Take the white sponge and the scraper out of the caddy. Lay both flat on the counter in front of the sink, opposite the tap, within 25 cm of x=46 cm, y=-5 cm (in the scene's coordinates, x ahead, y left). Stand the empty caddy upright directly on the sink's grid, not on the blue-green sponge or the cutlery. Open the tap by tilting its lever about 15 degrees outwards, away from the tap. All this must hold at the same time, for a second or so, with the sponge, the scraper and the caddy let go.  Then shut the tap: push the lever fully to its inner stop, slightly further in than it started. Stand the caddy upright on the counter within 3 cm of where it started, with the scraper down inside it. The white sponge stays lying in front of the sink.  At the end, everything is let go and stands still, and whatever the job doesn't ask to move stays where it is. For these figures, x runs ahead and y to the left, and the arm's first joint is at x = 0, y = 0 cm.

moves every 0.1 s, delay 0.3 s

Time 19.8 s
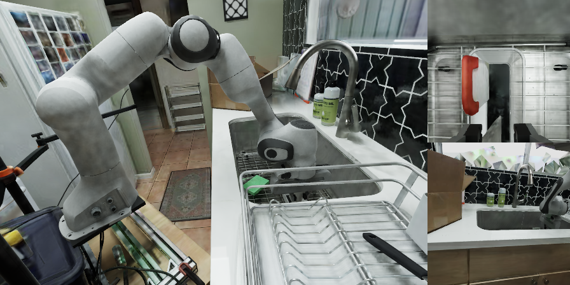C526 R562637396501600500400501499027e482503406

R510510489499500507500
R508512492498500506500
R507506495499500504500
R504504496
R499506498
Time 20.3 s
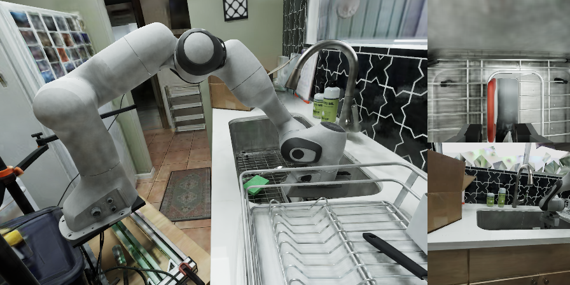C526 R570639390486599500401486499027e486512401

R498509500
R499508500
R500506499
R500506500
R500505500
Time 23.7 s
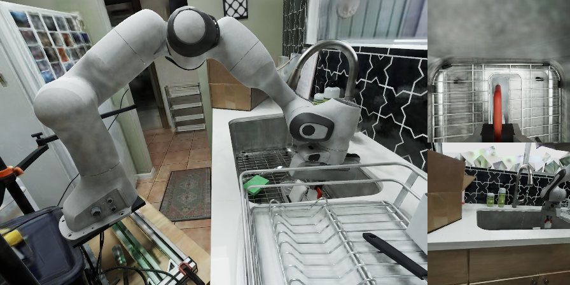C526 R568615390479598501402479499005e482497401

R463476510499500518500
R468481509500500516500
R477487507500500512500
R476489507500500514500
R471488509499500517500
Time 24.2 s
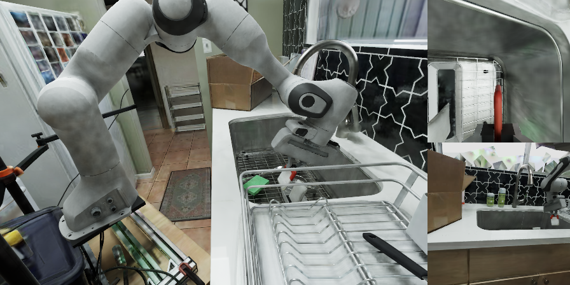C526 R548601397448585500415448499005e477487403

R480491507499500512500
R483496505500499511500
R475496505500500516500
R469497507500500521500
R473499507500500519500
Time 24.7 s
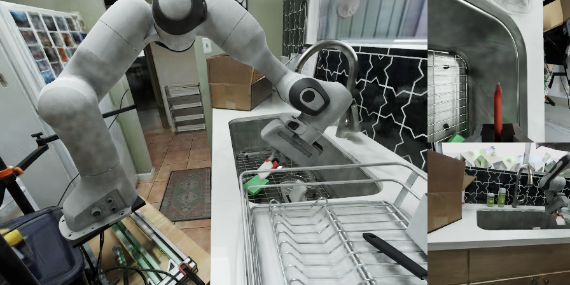C526 R536596400430571500429430500005e478488404

R473497507500500519500
R473497507500500519500
R485498505500499511500
R488503503500499508500
R487504502500500508500
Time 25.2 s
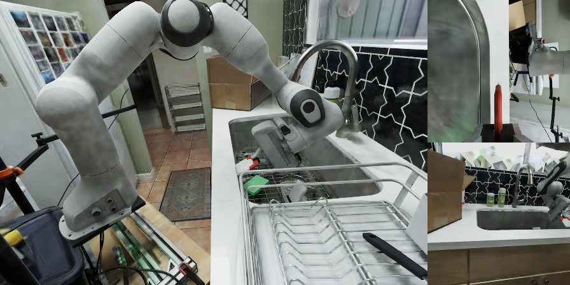C526 R519594404409540501460409499005e480494404

R483506503500500510500
R489507502500500506500
R495504502
R498504501
R497507501
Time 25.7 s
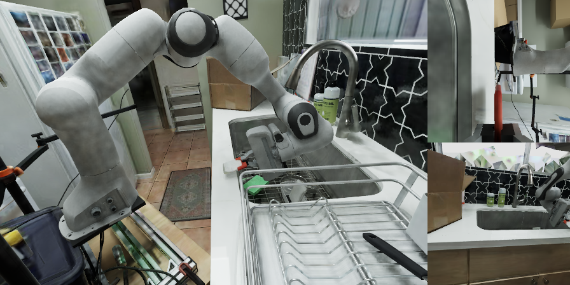C526 R511597405404526500474404499005e482499405

R496509501
R497508501
R498507501500500501500
R498506501
R499504501
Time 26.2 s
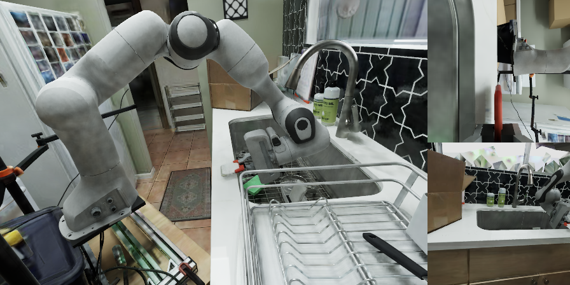C526 R510600405404526500474404499005e482501405

R501501500
hold
hold
hold
hold
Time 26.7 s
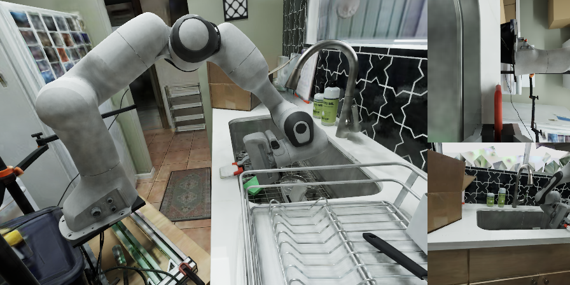C526 R509602406403525500475403499005e482502405

R501500500500500500540
R500500500500500500540
R500501500500500500536
R500502500500500500514
R500503500
R500503500
R500502501
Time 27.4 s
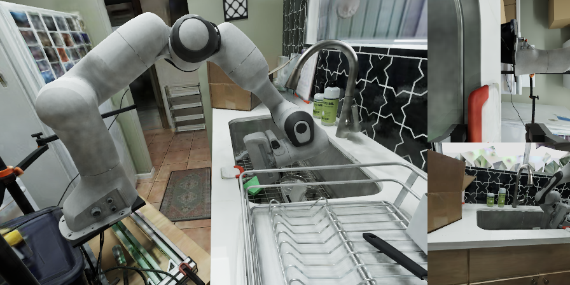C526 R509602406403526500474403499048e482502405

hold
R509501500
R517501500
R529502500500501498500
R535503500500501496500
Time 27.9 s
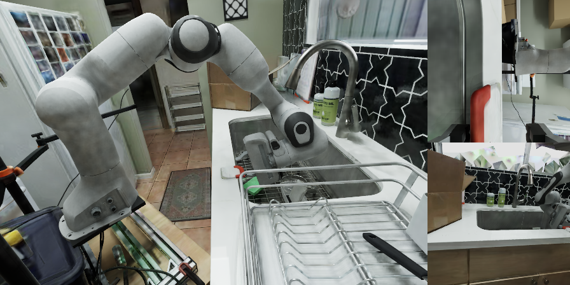C526 R511602406403526500474403499048e483505404

R528502500500501496500
R527503500501502492500
R530507501502503486500
R524505500502502488500
R522504500502502489500
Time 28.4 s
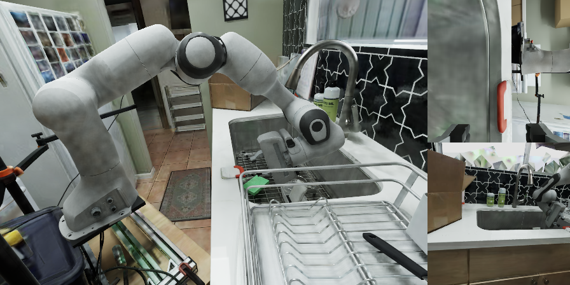C526 R526605406407537502463407498048e486511401

R527510501502502486500
R523507501501502489500
R521505500501502490500
R527512502502503486500
R522510502502502489500
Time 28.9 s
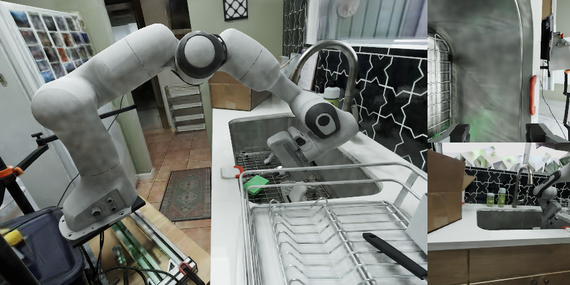C526 R539607406417555507445417497048e486511399

R518510502502502490500
R525516504502503485500
R520513504501502488500
R515514504501502490500
R522518507502502486500
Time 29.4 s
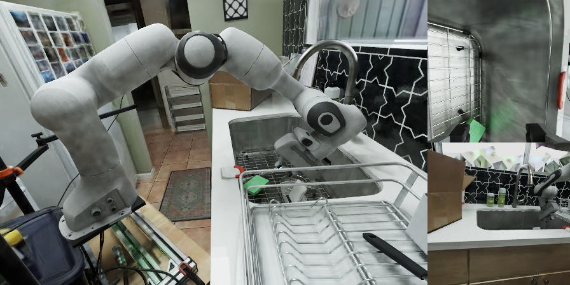C526 R552613408433573512426433498048e486511399

R518516505502502489500
R513515504502501491500
R518514505502502489500
R520515505501502488500
R507511502501501495500
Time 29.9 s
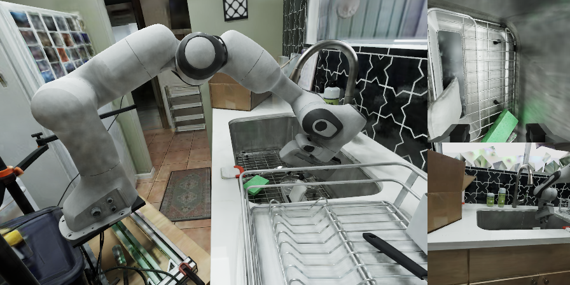C526 R560621410448584516415447498048e486512399

R508508502501501495500
R509506502501501495500
R510508503501501494500
R506508503501501496500
R507506502501501496500
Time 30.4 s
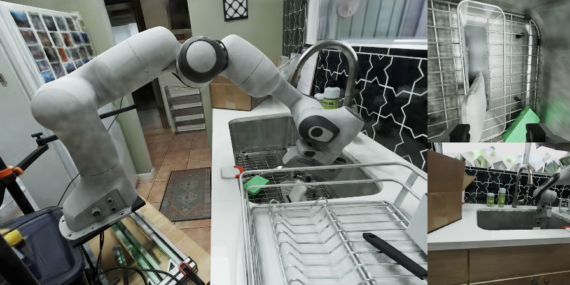C526 R567626411461590519408460500048e486514400

R506504501501500496500
R506505501501500496500
R505506501500501497500
R504504501500501498500
R502502501
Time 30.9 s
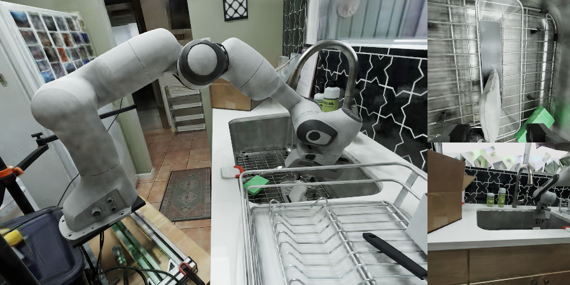C526 R571629413468592521406467501048e486515400

hold
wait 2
R498506501500498499500
R497512502500497499500
R495517503
R496516503500498500500
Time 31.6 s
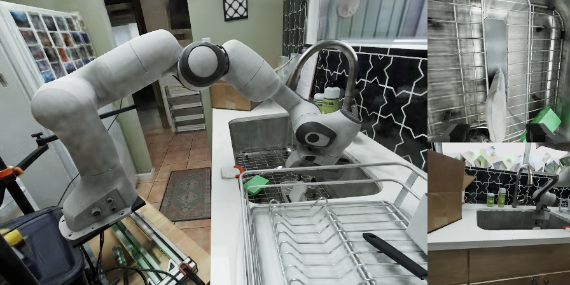C526 R571631413470593521405469500048e486517400

R498512502
R499507501500498500500
R499506501
R499506501
R498507501
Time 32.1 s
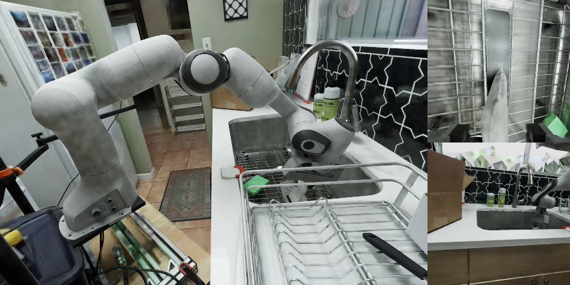C526 R569637414469593520405469498048e486520401

R498507501
R498506502
R499505501
R500503501
hold
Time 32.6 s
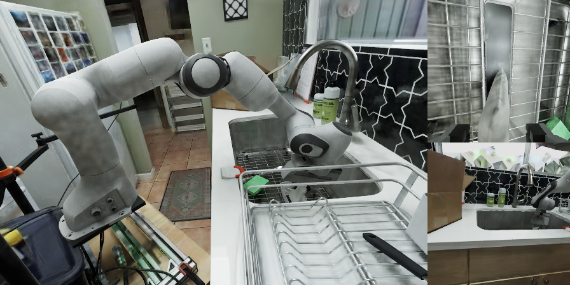C526 R568640415469593520405469497048e486522401

hold
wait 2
R500500500500500500495
R500500500500500500495
R500500500500500500495
R500500500500500500493
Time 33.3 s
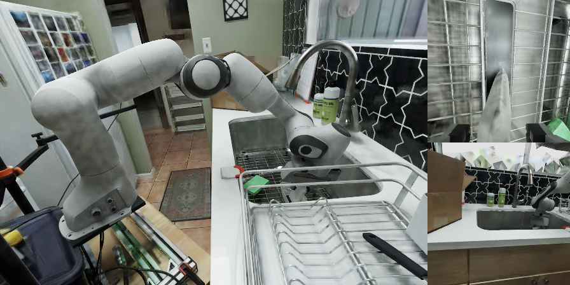C526 R568641415469593520405469497048e486523401

R500500500500500500493
R500500500500500500493
R500500500500500500493
R500500500500500500493
R500500500500500500493
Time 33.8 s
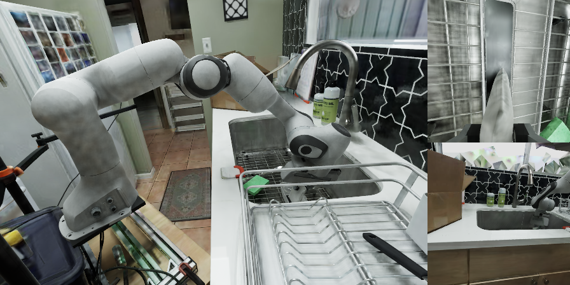C526 R568641415469593520405469497030e486523401

R500500499500500500493
R500500499500500500495
R500500500500500500493
R500500500500500500495
R500500500500500500495
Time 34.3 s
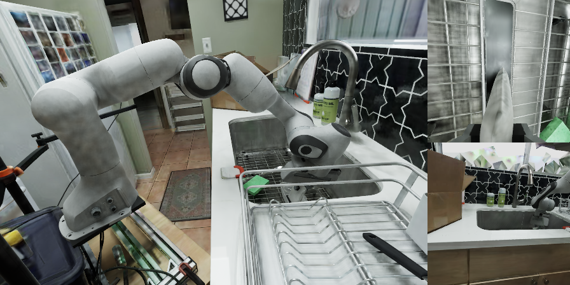C526 R568641415469593520405469497020e486523401

R500500500500500500506
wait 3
R500488497
R500475494
R499457491
R498449489
R495448490
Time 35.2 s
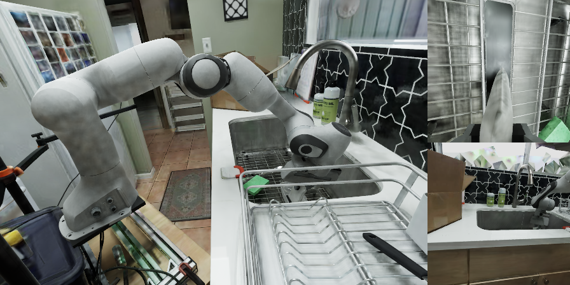C526 R569635414470593520405470497020e486516401

R493450491500499499500
R483452497500497495500
R475453502500496491500
R464455508500494488500
R460458510501494487500
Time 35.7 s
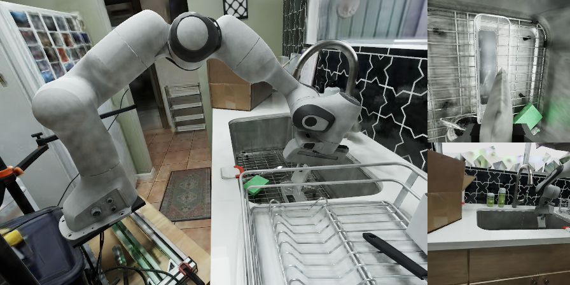C526 R567611410472594521404472495020e480495401

R459462511503492486500
R460464512504490485500
R465473515506489487500
R469481516507488489500
R483493508505492494500
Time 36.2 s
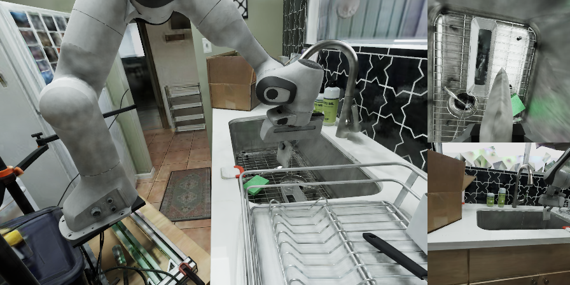C526 R549589416492597521402496480020e463467402

R486496508506492495500
R484496513508487494500
R479495518509485492500
R478497516508485492500
R481498516509485493500
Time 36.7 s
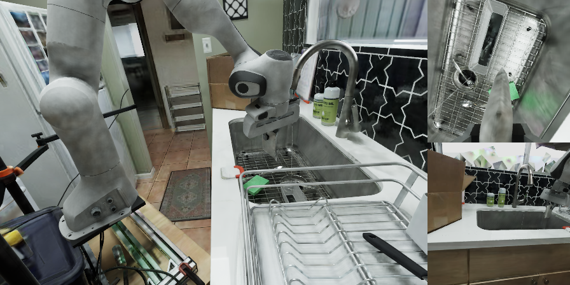C526 R538583424499595532409513460020e453457398

R481498516510485493500
R481496516510485493500
R480496517509485493500
R480497516509485493500
R480497516509486493500
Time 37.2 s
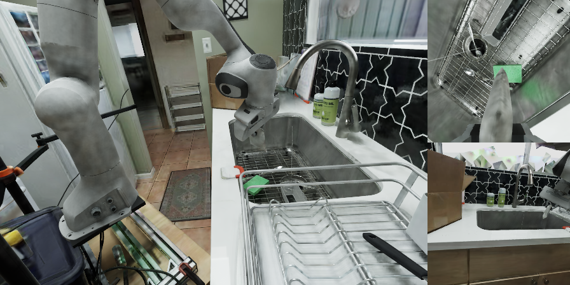C526 R528581433500589546427532440020e449453396

R480497515509486493500
R481496516509485493500
R481497516509485493500
R481497516509485493500
R480496516509485493500
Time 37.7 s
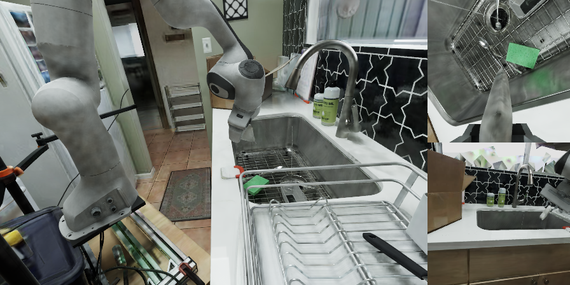C526 R518579442496581559452550428020e446452394

R480496516509485493500
R481496516509486493500
R481497516509485494500
R479505518508486494500
R479512518508488494500
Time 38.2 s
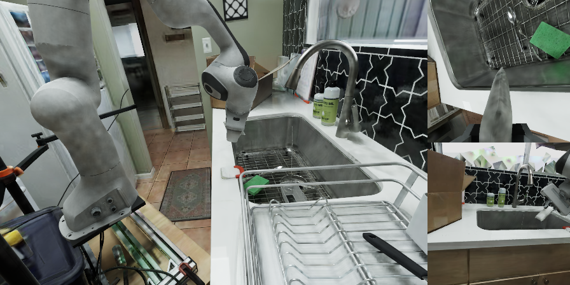C526 R508578451487572568481566427020e445451395

R486512511505493496500
R492513507502497499500
R496512505
R493518507501499499500
R495514506
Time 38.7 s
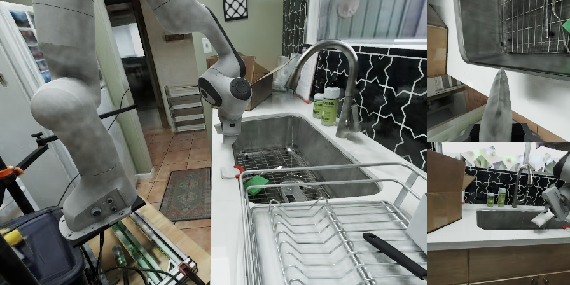C526 R500581458479566572499574433020e447453397

R498509504
R498507502
R497509503
R498509503
R499507503
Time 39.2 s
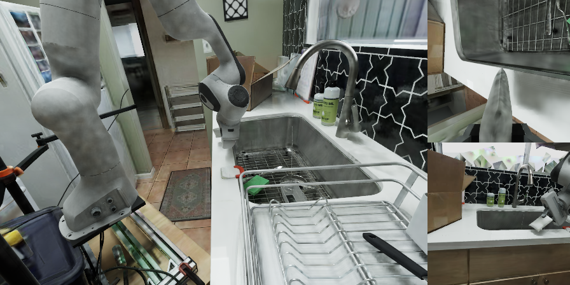C526 R497587461479565573500574433020e451456399

R498507502
R498507502
R499504501
hold
hold
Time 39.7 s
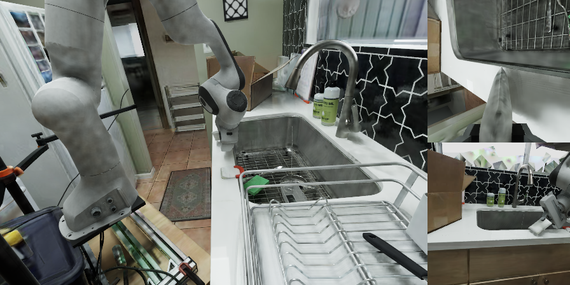C526 R496591462479565573500574433020e453457400

hold
R500501500500500500534
R500501500500500500534
R500500500500500500524
hold
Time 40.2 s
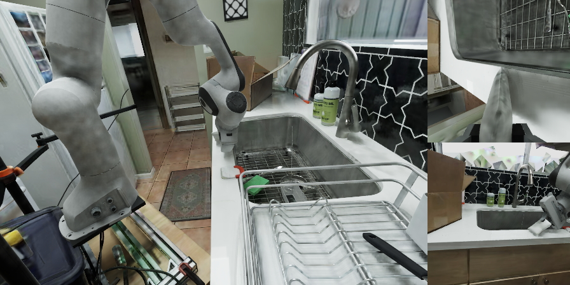C526 R496591462479565573500574433029e453458400

hold
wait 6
R500499491
R500499483
R501494471
R503491466500500499500
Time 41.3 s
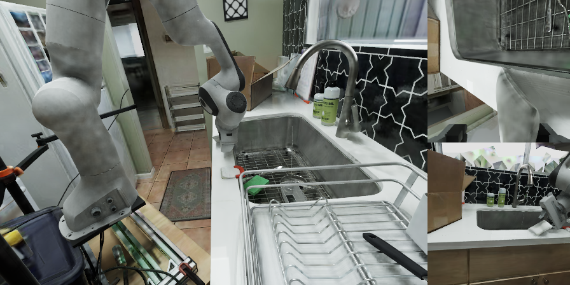C526 R496591461479566573500574433053e453457399

R503492476
R511483479499501496500
R522473476499502493500
R529469472499503492500
R524477476499502494500
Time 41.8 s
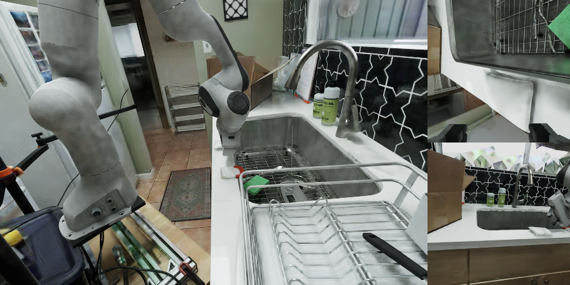C526 R498588449482566573502574433053e449453394

R522488483498501495500
R515492491498501496500
R519492490499501496500
R524494488499502496500
R534493484499502494500
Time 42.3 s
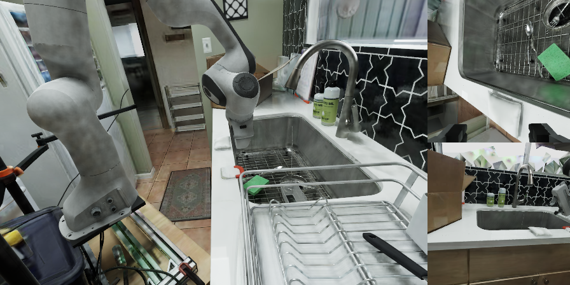C526 R512576438494569572508572431053e444450390

R521497489499501497500
R519499492499501497500
R526498492499501495500
R537496487499502494500
R522499491500501497500
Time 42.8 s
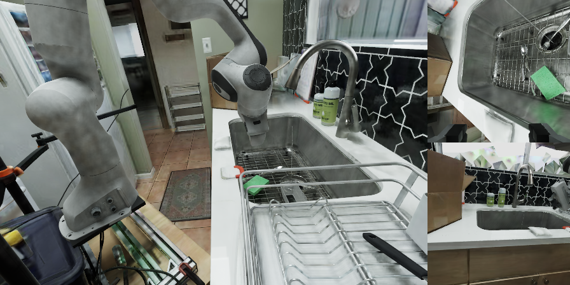C526 R525573432502571571512570430053e446451388

R520500492499501497500
R525497490498501495500
R536496486499502494500
R522500491500501497500
R521500493499501497500
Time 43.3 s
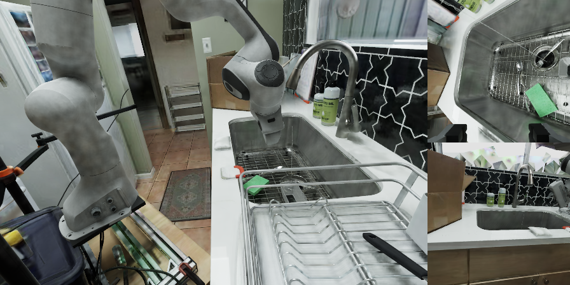C526 R538571427510571569516568428053e450453388

R527497492499501495500
R537495489499502494500
R523500491500501497500
R521500494499500497500
R527496495499500495500
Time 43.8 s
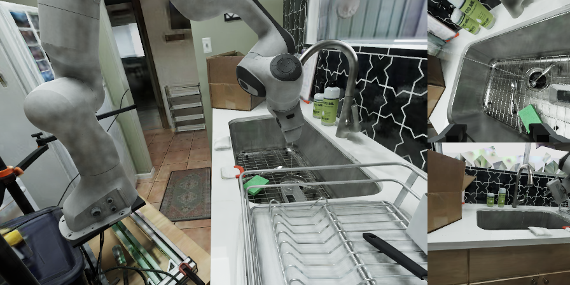C526 R553569422519571568519565427053e455456388

R538495492499501494500
R523500494499500497500
R522500496499499497500
R528496497499499495500
R539495496499500494500
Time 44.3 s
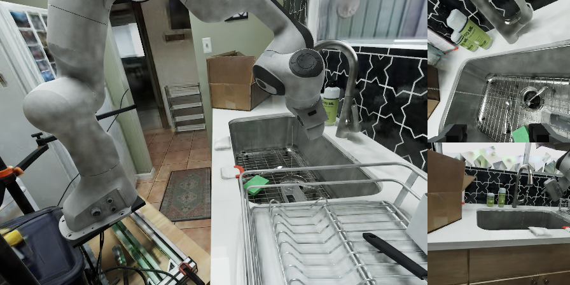C526 R566568419525570567523563426053e461461387

R523501496499500497500
R522499498499499497500
R528495499499498496500
R540494499499498495500
R524501499
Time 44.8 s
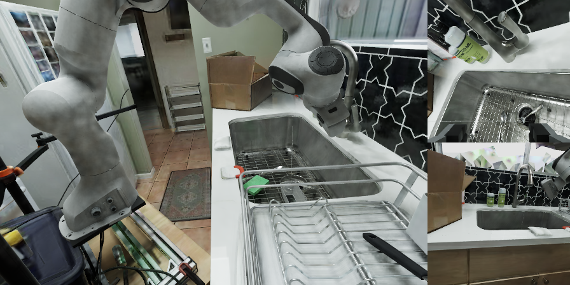C526 R579566418529569566529560425053e467468388

R523499500500498497500
R528495502499497496500
R536494503499497495500
R524501501
R518500500500499498500
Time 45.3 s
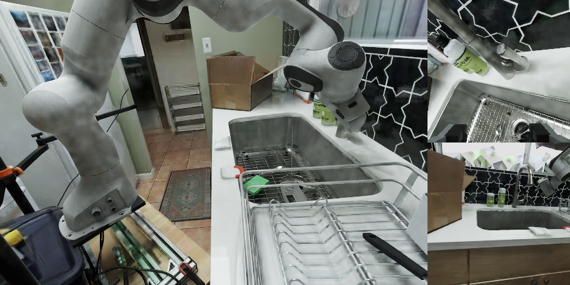C526 R594563419533567567537556426053e473475388

R517497500500498498500
R519497501500498498500
R515500501500499499500
R511500500499499499500
R509499500
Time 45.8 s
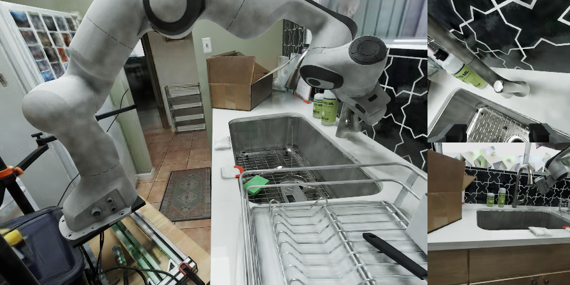C526 R605562420534566567542553427053e479483388

R508500500500499499500
R508500500
R508500500
R508499499500499499500
R505500499
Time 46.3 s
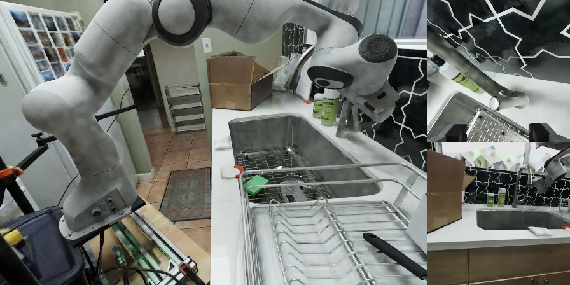C526 R609562421534566567545552427053e481488388

R502501498
R500501498
R500501498
R500501498
R500501498
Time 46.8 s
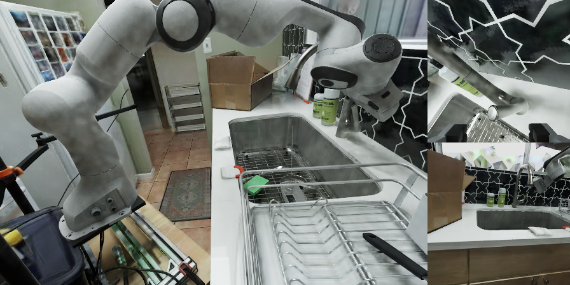C526 R611561421534565568546551427053e482491388

R500501498
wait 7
R502504504
R504508508
R507513513
R509515515
R510515515
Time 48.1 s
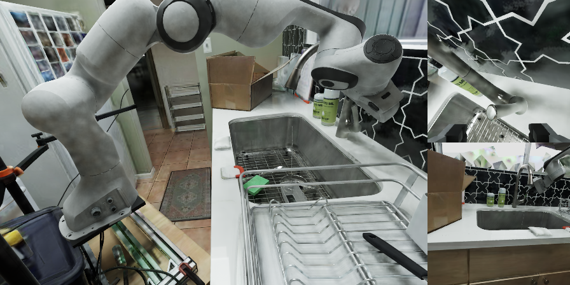C526 R612563422534565568546552428053e483493389

R509515515
R507510506
R506506497
R505502489
R504503488
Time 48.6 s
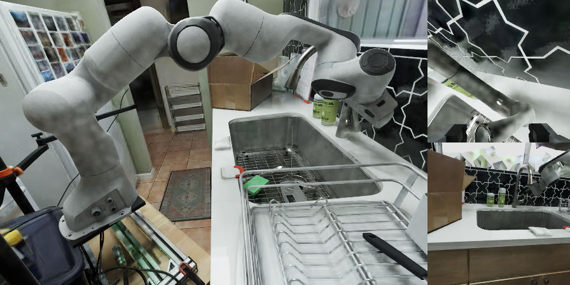C526 R616571429534565568546552428053e486502390

R502503494
R502503495
R502502495
R502502493
R502503493
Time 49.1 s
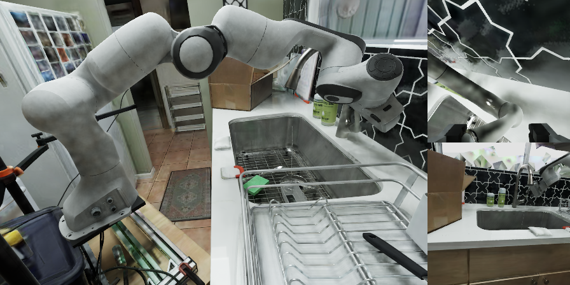C526 R618572424534565568546551427053e487506389

R502503494
R502503494
R501502496
hold
hold
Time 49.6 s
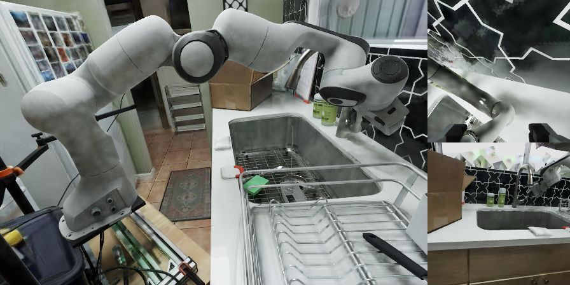C526 R619574421534565568546552427053e487508388

hold
hold
hold
hold
hold
hold
